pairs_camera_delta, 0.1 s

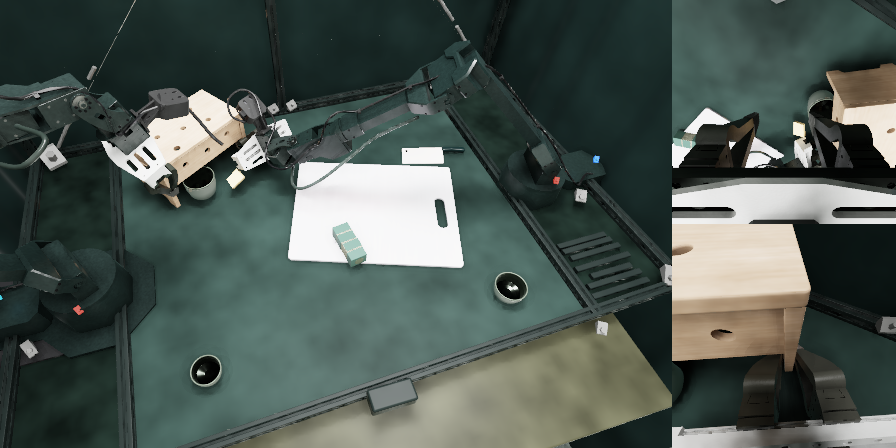R -221 -191 982, -71 -20 67, 62 -63 47, 10. L -297 -76 714, 19 42 89, -69 -58 42, 55. Camera 705, 1 -59 -81

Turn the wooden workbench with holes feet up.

R: position x=+0 y=-6 z=-10 rotation rx=-0.2 ry=-0.8 rz=+0.6 grip=-10 | L: position x=+0 y=+0 z=+0 rotation rx=-0.1 ry=-0.1 rz=+0.0
